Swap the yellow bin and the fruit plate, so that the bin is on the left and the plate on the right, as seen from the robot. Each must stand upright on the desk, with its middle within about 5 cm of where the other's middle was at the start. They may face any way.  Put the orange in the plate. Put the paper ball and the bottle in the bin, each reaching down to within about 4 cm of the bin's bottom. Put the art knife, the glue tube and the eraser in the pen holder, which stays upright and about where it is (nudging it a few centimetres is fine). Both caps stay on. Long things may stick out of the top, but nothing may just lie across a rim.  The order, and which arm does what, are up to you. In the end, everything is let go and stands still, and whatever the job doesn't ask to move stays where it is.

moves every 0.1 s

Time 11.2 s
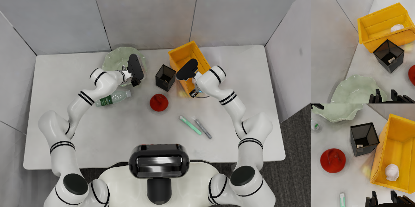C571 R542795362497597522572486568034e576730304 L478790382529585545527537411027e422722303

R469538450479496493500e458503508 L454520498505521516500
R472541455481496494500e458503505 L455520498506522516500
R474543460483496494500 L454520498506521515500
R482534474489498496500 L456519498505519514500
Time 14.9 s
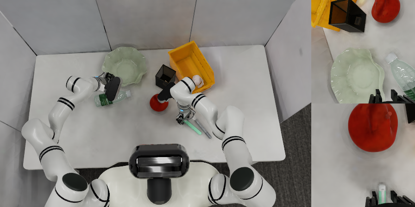C571 R533826341508599493567500574034e558730307 L449804380520588543464547420027e411722297

R500504500
R500504500
R499503500
R499503499e502497502
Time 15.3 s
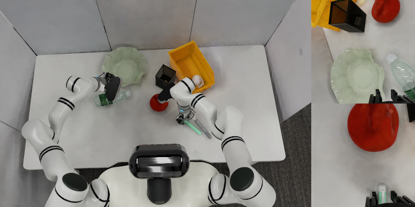C571 R533827341509599493567500574034e557730307 L449804380520588543464547420027e411722297

R500500500
R500500500500500500500
hold
hold
R500500500500500500495
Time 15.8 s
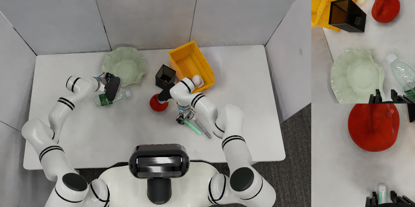C571 R533827341509599493567499575033e558728308 L449804380520588543464547420027e411722297

R500500500500500500495
R500501500500500500492
R500502500500500500492
R499502499500500500492
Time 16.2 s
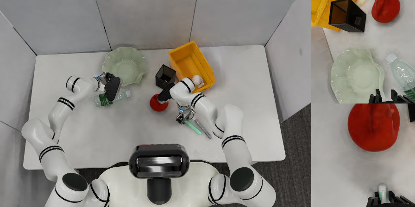C571 R533827341509599493567500575023e557728308 L449804380520588543464547420027e411722297

R500501500500500500492
R500501500500500500492
R500501500500500500492
R500500500500500500493
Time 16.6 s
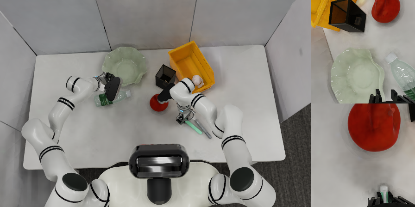C571 R533827341509599493567500575015e557729308 L449804380520588543464547420027e411722297

R500500500500500500494
R500500500500500500495
R499492501502500501506
R499484502503500503500
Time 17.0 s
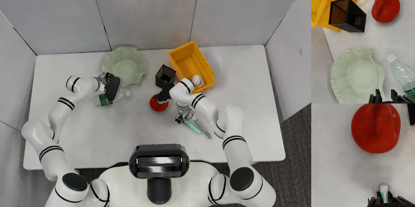C571 R531825341507600495566499575015e561729307 L449804380520588543464547420027e411722297

R499470511507500508500
R497458521511501512500
R493452533516502516500
R491451540518502518500
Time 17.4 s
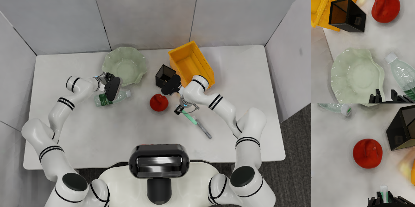C571 R526807351486598513566499575015e576729305 L449804380520588543464547420027e411722297

R488451544518502519500
R486451544518502520500
R484450543519502520500
R484450542519502520500
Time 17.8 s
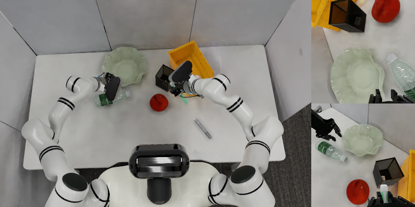C571 R518785369459582539568499574015e586730299 L449804380520588543464547420027e411722297

R483453542519501521500
R482456542519501521500e498518483
R481472541517501521500e487524482
R478487539517501522500
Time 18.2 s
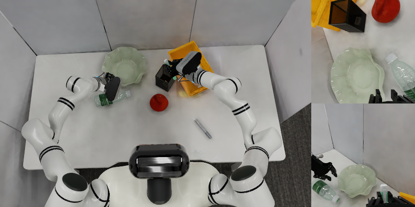C571 R510770388438553558567496574015e585736293 L449804380520588543464547420027e411722297

R484499528511502518500
R488501519507502513500
R493500510503501507500
R496499502500501504500
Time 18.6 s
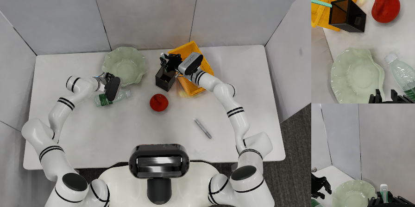C571 R507771394433538564569500573015e580741291 L449804380520588543464547420027e411722297

R499497501
hold
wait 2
R501510500
R502521499
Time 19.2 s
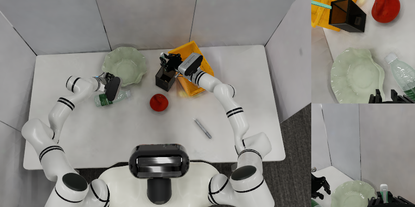C571 R507773395433537564568498573015e578742291 L449804380520588543464547420027e411722297

R502538497
R502547498
R499545496497501502500
R495535496498500503500
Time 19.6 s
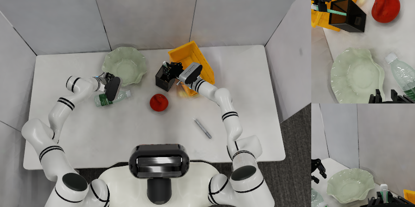C571 R509789394434538564569498572015e572744290 L449804380520588543464547420027e411722297

R495521498499499502514
R495512498498500502513
R496502500500500501509
R498501499
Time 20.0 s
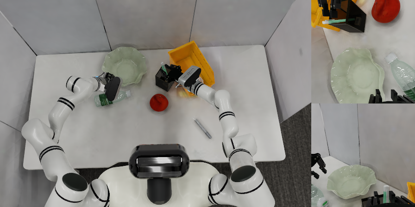C571 R508796394433538564569500572027e568743292 L449804380520588543464547420027e411722297

hold
hold
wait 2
R505494494
R511488489
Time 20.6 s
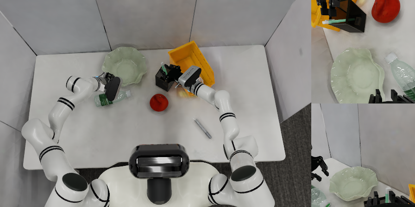C571 R508793392432537564569501573027e571744289 L449804380520588543464547420027e411722297

R524482479496501494500
R532476470491501490500
R535481466488501484506e557482490
R531496477491501484506e537483498
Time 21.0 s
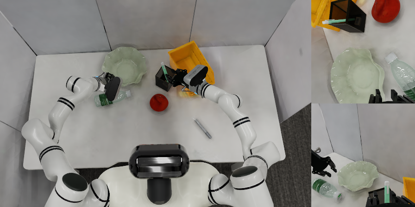C571 R514785382436549559570507571029e586743283 L449804380520588543464547420027e411722297

R531499475488501481500e526481508
R532512466481503479500
R532523463480501476500
R532532461478502477500
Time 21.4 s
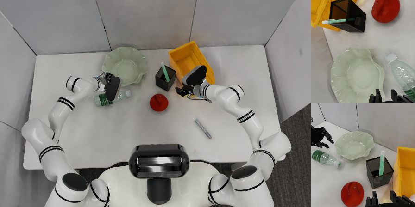C571 R527792366459581541575504567032e592735290 L449804380520588543464547420027e411722297

R529531462478502478500
R528532461478502478500
R527530462478502479500
R524528463478502480500
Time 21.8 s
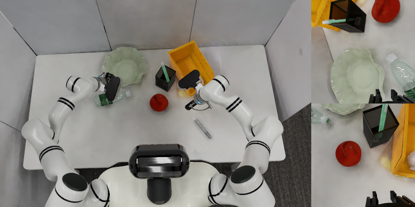C571 R540805350488599512578502562032e585729301 L449804380520588543464547420027e411722297

R522527463479502481500e464497519
R514519473485501487500e471500511
R507513481490501492500
R503505492496500496500
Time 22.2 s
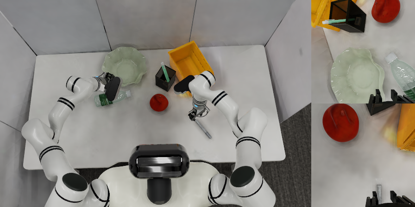C571 R546813340505600492580500560032e575728306 L449804380520588543464547420027e411722297

R501501497
hold
hold
hold
R502508499
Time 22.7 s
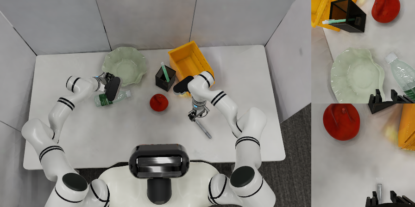C571 R546813340506600492580500560032e574729306 L449804380520588543464547420027e411722297

R503516499
R503523498
R502525498
R501521498
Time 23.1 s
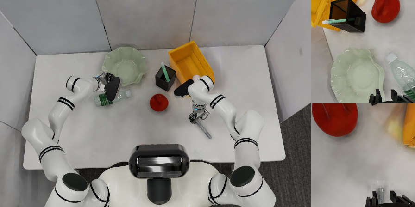C571 R547821339506599492580500560032e573731304 L449804380520588543464547420027e411722297

R500516499
R500510499500500500495
R500507499500500500495
R500506500500500500494
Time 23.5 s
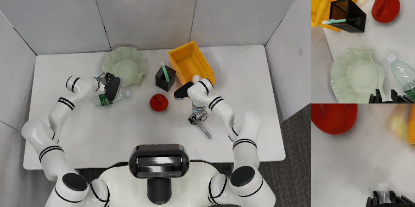C571 R547826339506599492580500560028e572732304 L449804380520588543464547420027e411722297

R500505500500500500494
R500503500500500500494
R500501500500500500494
R500501500500500500494
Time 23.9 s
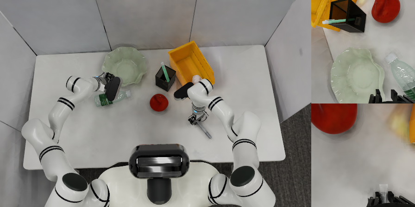C571 R547827339506599492580500560020e571733303 L449804380520588543464547420027e411722297

R500501500500500500494
R500500500500500500494
R500500500500500500494
R500500500500500500494
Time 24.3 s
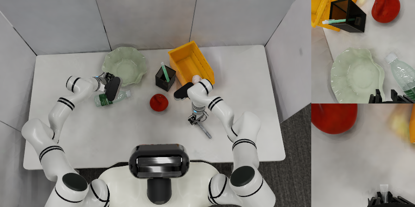C571 R547827339506599492580500560014e571733303 L449804380520588543464547420027e411722297

R501500500500500500495
R501500500500500500495
R500493501501500501507
R499485502502499502500
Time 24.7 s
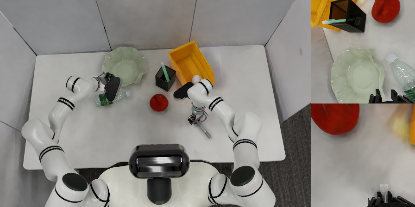C571 R546825339505600493579500561014e573732303 L449804380520588543464547420027e411722297

R495470510507499506500
R491459517510498510500
R485454527513497513500
R481453533515498514500
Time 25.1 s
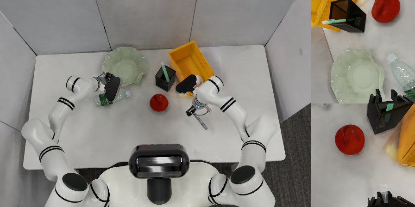C571 R539808347488599509577503564014e583731301 L449804380520588543464547420027e411722297

R475452537516497515500
R475452537516496515500
R473451538516496515500
R473451537516497515500e502503496
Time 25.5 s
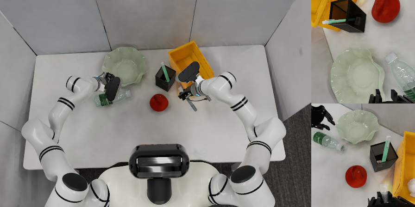C571 R528790361468591528572504569014e588729300 L449804380520588543464547420027e411722297

R472451537517497516500e499506496
R470453535516496516500
R469459536516496516500
R469465537516496517500
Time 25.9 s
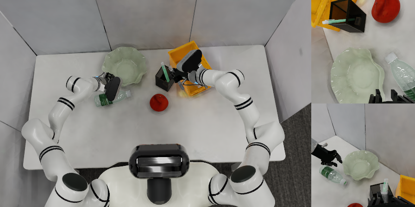C571 R515769379445569547566502575014e586732298 L449804380520588543464547420027e411722297

R469489535515496517500
R470509536515497517500
R477518525510499513500
R482513516506500511500
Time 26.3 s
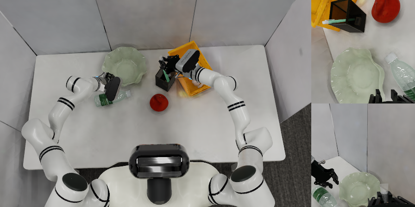C571 R506771391432549555562498578014e579738295 L449804380520588543464547420027e411722297

R490505508503500506500
R495500502499501503500
R498497501
R499498501
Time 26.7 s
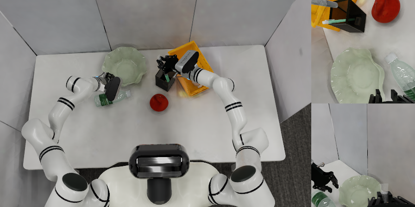C571 R503772392430544556562500578014e576739295 L449804380520588543464547420027e411722297

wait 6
R501509500 L502507503
R502518499 L504514507
R502533496 L509523511
R502542495 L513528514
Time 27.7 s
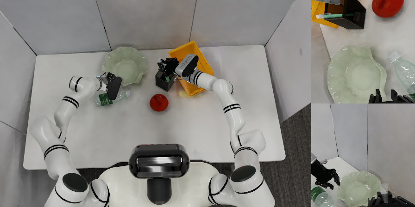C571 R504779392430544556562498579014e575740294 L450809383519588543463547420027e415724299

R501540495 L513525511
R499531496 L513519510
R498518498500500502514 L508513507500499499473
R497511498499500501514 L508507505500499499473
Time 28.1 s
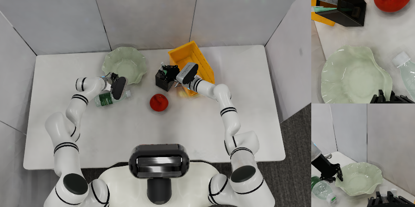C571 R505794391430544556562499578018e570742294 L453818387519588543464547419015e426726303

R497503499500500501509 L505503503501500500486
R498501499 L503501500500500500493
L500502498500501500493
Re504499501 L499502498500500500493
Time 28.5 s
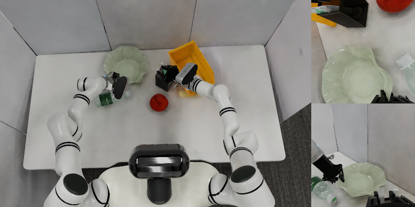C571 R504794391429543556562500579027e569742294 L454818388520588544464548420007e428726303

Re504498501 L499502498
R503500501 L498501499
R503501501 L498501499
L498501499
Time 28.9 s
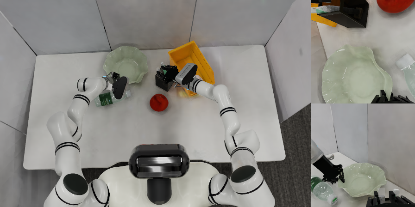C571 R504794391430543556562500578027e570742294 L454819388520588544464548420007e427726303

L498501499
L498501499
L498501499
L498501499
L498501499
L498501499
L499501499
L499501499
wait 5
R506494495 L500497499504500498493
R511487491 L500492500508500496493
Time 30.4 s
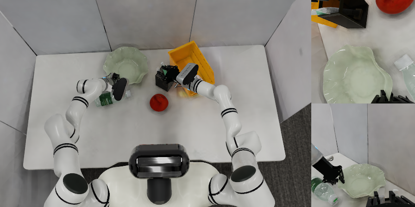C571 R505792390429543556562501578027e573742292 L454818387521586547465551422007e424728300

R525480485497504496500 L499480499514501494494
R535474480495509493500 L501469498519501492494
R543486481495513487517 L502463485514503494500
R533501490496510488517 L501475489506503497500
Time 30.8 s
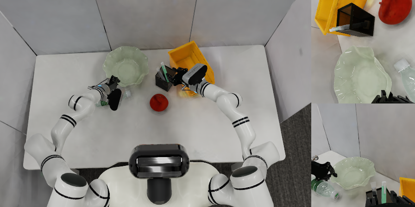C571 R517784382441554561573502569038e585744283 L455808383530574560468567433005e409732286

R532504489495512487510 L504470488505504498500
R536509483490518487500 L512467472503506498496
R539517482490519484500 L516469461502508499496
R529516486492514488500 L514484452501509500496e484504466
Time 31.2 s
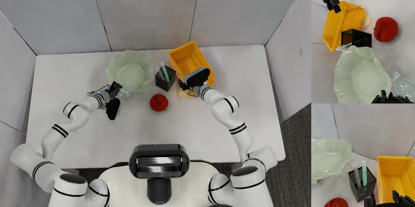C571 R532788376469570564587495549043e584745280 L461797369537572559462569439005e401731276

R516509490495509492500 L516492448501511500496e487506463
R505503495497504496500e502496506 L519496444500511499496
R498499499e508494506 L520495445501511499496
R500497502 L519496445501511499496
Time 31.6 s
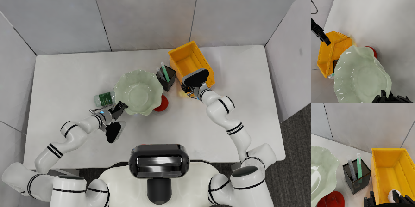C571 R535790374476575562589492544043e583745281 L468797345546573551452569446005e396732261

L519495446501510499496
L520494446501510498496
L521494446501511498496
Re507496502 L519501449501510499496e501499465
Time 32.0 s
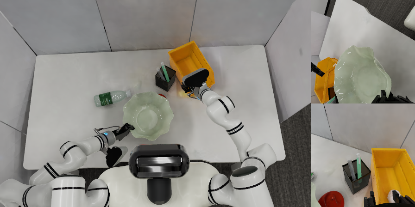C571 R535790374476575562589492544043e584745282 L476797321553573543444569454005e394730248

Re508496502 L519507452502510499496e505501465
R501499501 L517519459501507498496
L515528468501506498496
L511524481501504498496
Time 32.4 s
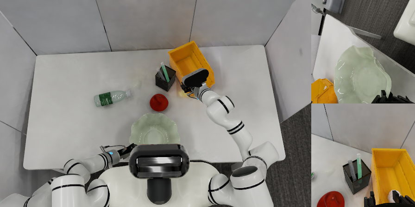C571 R535790375476574562589492544043e585744282 L481808303558573537438568461005e396731238

L509513491501502498496
L507502500
L505497502
L504495505
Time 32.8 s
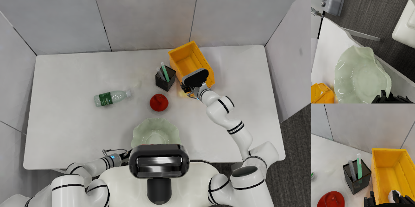C571 R535790375476574562589492544043e585744282 L482811301558573536438568462005e397732237

L503495505
L503495505
L503495505
L503495504
L504495504
L504495505
L503495505
L503495504
L503495505
L503495505
L503495505
L503495505
L503495505
L502496503
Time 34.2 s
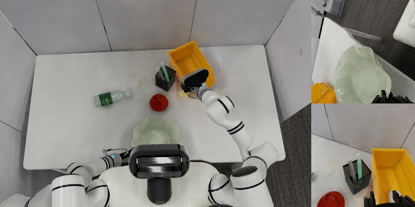C571 R535790375476574562589492544043e585744282 L483811301559572536439569462005e397732237

L502497502
L501498501
hold
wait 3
R498505505 L500505501
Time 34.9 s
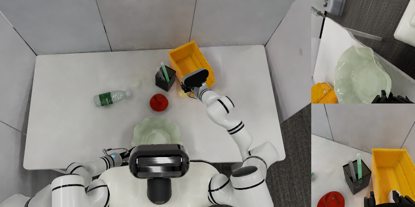C571 R535790375476574562589492544043e585744283 L483810302559572537439570462005e397732237

R496510510 L500511500
R491517516 L501516500
R487522521501500501500 L502517500
R488519518 L502512501500500499536
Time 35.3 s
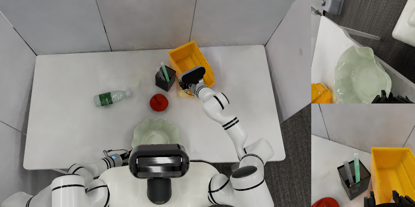C571 R533798382477574563590492543043e581744286 L483817302559572537439569462008e398733239

R489514513 L502507501500500499536
R492509509500499500460e498494511 L501503501500500499528
R494506506500500500460e502493510 L501502499500500500509
R498500505501500500471
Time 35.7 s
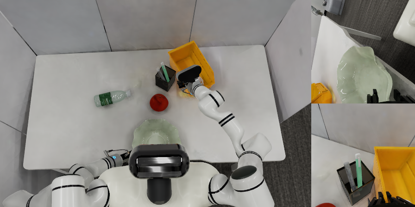C571 R530802385476574563590492543006e580742289 L483818302560571537440570462039e398734240

R500499502500500500491
hold
hold
hold
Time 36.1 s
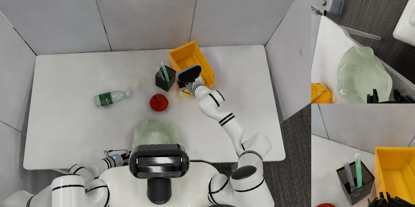C571 R530802385476574563590492543003e580742289 L483818302560571537439570462040e398734240

hold
hold
hold
hold
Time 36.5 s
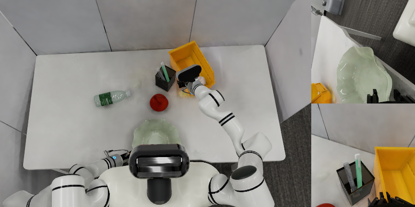C571 R530802385476574563590492543003e580742289 L483818302560571537439570462040e398734240

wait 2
R500493501
R500486501
R505472499
R512463497
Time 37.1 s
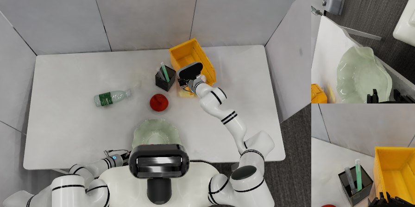C571 R531794385476574563590493544003e583740290 L483818302560571537439570462040e398734240

R524457495501499499497
R532455492
R537456491500499499497
R537458490499498499497
